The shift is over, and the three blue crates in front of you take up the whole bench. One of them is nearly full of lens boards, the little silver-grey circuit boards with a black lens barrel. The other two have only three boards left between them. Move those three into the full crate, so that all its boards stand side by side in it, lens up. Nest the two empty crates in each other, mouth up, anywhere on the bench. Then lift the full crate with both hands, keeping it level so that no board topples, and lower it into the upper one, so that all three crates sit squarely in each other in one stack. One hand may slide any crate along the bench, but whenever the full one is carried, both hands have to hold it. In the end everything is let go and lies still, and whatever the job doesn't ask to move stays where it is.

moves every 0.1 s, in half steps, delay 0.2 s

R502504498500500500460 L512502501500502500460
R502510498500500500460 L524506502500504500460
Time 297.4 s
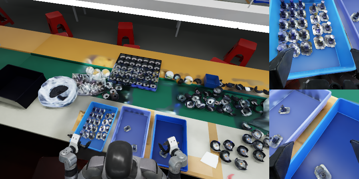C552 R555729326467559574591501540081e559729266 L423735329535560572592495460082e423733267

R502510498500498500462 L526506502500504500462
R502510498498496498481 L528506503500510502480
R504510496498496496493e500486478 L530506503498514502492e495490492
R504512496498496496500e501482472 L537508505498518502500e493486491
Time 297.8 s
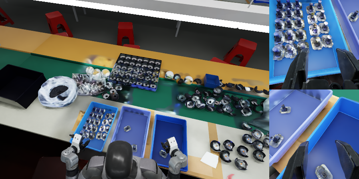C552 R555731326465559573591502541035e558729265 L426736329536560571591494458036e424733267

R500510496500492498500 L540506502498520502500
R502502500502494500500 L532504503500516500500
R502506498500494498500 L530506501500520502500
R502510496498492498500 L532506503498526504500
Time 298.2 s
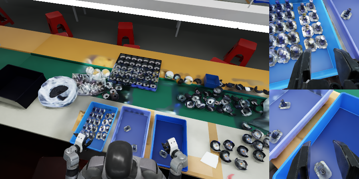C552 R556733325465561571590502543031e558727261 L432737330542561567587494451031e423732266

R502512496498490496500e504480482 L534506503498530504500
R502512496496490496500e508474481 L534508503496532502500
R500508496496488496500 L536508503498532502500e482480504
R500506500498488498500 L534506503498532502500e482478506
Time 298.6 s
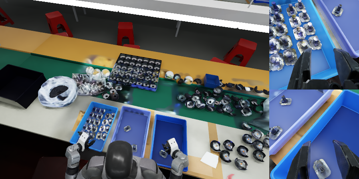C552 R557735324463563568588501547031e558726260 L437739330550563560579495439031e422731267

R502510498498488496500 L536506501498530502500
R502512496496488496500 L536506503498530502500
R503512494495488494500 L534508503498530504500
R506510495495488492500e509476491 L534508501498530504500
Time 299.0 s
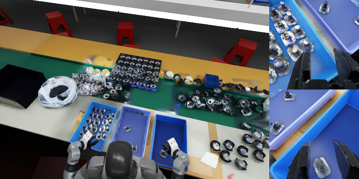C552 R556737323458564564585502553031e559723258 L443740330559564549566495425031e419728269

R506510495495488492500e509474491 L532508501498530502500
R504510496497488494500 L530506501498530504500
R502508498500488498500 L530508501498530504500e484480524
R504510496498488496500 L532508501498530504500e484478526
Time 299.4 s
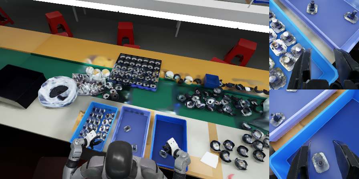C552 R557739322457569558581501559031e561720257 L449741331566566537552495415031e417726273

R506510495495490494500 L534506501500530502500
R506510495495490492500e510476497 L534506501500530502500
R506510495495488492500e512472497 L534506499500530504500
R504510498497488494500 L532508499500528504500
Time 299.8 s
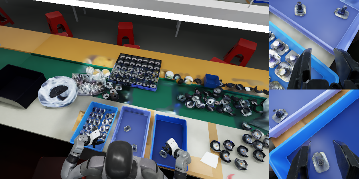C552 R557741322454570554577502564031e561718258 L455743331569568523536495407031e414723278

R502506500500488496500 L532508499500528504500
R504508498500488496500 L532508499498530504500
R506508497497488494500 L530508499499530506500
R506510497497488492500e508480503 L530510497499530506500
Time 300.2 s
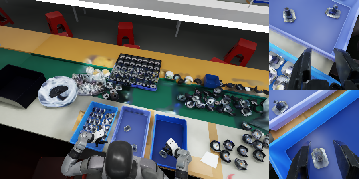C552 R558744321452573549573502569031e563715258 L461744331571569511519496402031e413722284

R506510495497488492500e510476503 L530510497500530504500
R504508498499488494500 L528510497500528504500
R502506500500490496500 L528510497501528506500e504488540
R502506500499488494500 L530508497501528506500e506488544
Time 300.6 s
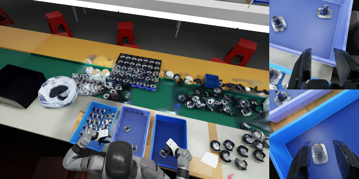C552 R559746320452576543567501574031e564713259 L467745331570571498501496400031e413721292

R506508499499488492500 L532508497501530506500
R504506500499492494500 L524506498500520502500
R506506499499492494500e509480505 L520508498500514502500
R506506497499490494500e509478507 L524506498502512504500
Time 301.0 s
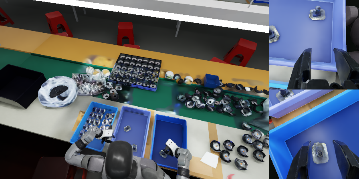C552 R559748319450578539563501578031e565712260 L472747330567573487484496401031e415720299

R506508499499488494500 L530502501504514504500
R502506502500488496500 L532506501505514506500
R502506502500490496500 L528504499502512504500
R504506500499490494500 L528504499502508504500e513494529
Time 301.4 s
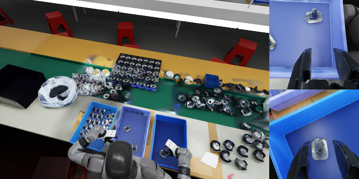C552 R560750318451580534558501581031e566709261 L476748330564574481477496403031e417721304

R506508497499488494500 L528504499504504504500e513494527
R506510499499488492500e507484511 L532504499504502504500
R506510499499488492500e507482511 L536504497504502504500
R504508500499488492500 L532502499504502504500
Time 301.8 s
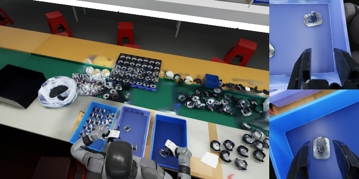C552 R559752318450581530553501585031e567709262 L481750329561576479472496404031e420722309

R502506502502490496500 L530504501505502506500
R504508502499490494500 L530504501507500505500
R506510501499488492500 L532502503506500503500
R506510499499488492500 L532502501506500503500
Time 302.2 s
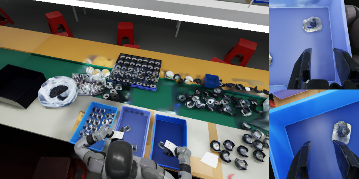C552 R560754317451584525547501588031e568707264 L487751328559577478471495404031e424723313

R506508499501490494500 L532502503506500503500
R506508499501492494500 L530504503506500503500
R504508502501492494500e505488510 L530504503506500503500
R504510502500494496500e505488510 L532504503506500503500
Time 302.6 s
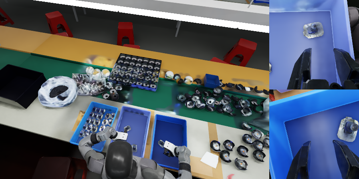C552 R560757316452585521542501591031e568707265 L492753327557579479471495404031e429725317

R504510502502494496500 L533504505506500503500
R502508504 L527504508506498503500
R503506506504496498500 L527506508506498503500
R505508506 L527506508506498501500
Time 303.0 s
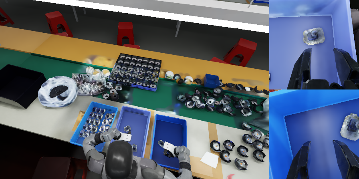C552 R561759315454587518538501592031e569706266 L498755326556580479471495405031e434727320

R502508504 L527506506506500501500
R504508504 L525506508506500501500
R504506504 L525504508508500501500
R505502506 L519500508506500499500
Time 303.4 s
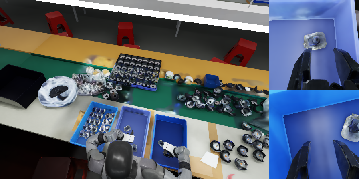C552 R561761315453587518537501593031e569707267 L501757326554581479471495404031e438728321

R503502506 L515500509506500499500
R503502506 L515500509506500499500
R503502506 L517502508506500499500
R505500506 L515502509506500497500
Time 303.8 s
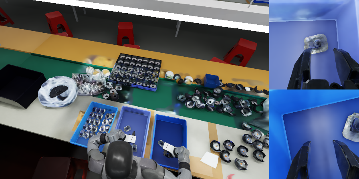C552 R561762315453587518537501593031e569708267 L504759325553582480472495404031e441729322

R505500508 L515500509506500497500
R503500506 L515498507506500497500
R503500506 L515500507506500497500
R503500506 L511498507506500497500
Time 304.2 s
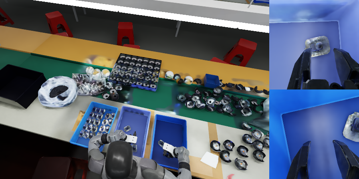C552 R561763315454587518537501593031e569709267 L506761326553583480472495404031e443730322

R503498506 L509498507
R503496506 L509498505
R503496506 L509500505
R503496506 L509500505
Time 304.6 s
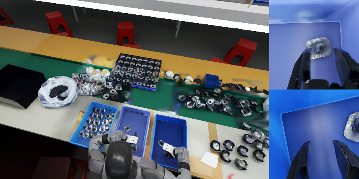C552 R561764315453587518537501593031e569709267 L507762326553583481472496404031e443730322

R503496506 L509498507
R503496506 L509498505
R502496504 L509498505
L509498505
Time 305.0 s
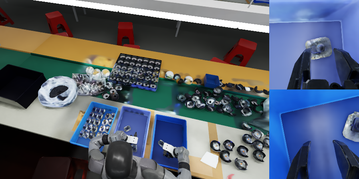C552 R561764316454587518537500593031e569709267 L507763326553583481472496404031e443731321

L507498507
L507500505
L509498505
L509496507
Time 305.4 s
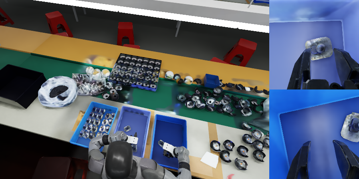C552 R561763316454587519537499593031e569709267 L507765326553583481472496404031e443731321

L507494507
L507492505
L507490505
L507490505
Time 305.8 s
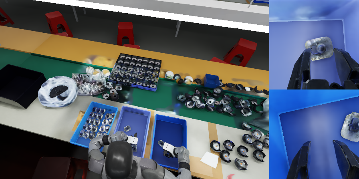C552 R561763316454587519537499593031e569709267 L507766326553583481472496404031e443732320

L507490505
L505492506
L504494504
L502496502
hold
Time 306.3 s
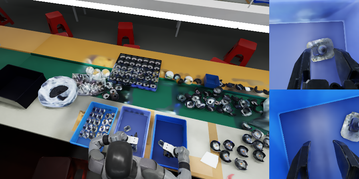C552 R561763316454587519537499593031e569709267 L508765326553583482472497404031e444732321

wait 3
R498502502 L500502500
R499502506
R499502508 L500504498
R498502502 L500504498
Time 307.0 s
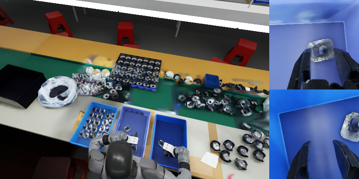C552 R561763316454587519537499593031e569709267 L508764326554583482472498404031e444732321

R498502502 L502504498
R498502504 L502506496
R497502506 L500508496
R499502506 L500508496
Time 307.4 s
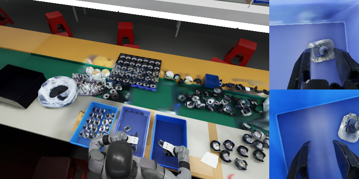C552 R561763318454587520537499593031e569709268 L508764326554582483472499404031e444732321

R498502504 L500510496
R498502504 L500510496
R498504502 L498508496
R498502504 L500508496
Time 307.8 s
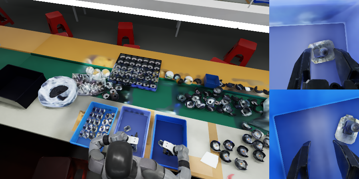C552 R561763319455587520537498593031e569710269 L509765326554582483472499404031e444732321

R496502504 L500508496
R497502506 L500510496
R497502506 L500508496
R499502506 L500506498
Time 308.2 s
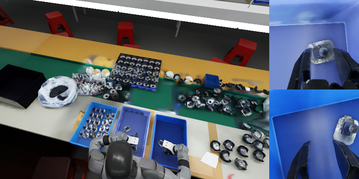C552 R561763320454587520537499593031e569710270 L509765326554582483472498404031e444732320

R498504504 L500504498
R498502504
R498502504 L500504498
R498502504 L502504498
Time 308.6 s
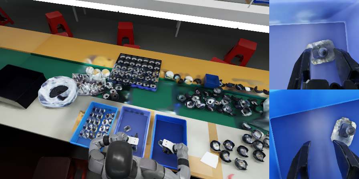C552 R561763322454587520537499593031e569710272 L509766326554583483472498404031e444733320

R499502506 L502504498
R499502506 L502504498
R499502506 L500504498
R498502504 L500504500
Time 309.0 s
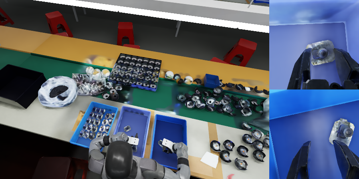C552 R560763323454587520538499593031e570711273 L509767326554583483472498404031e444733320

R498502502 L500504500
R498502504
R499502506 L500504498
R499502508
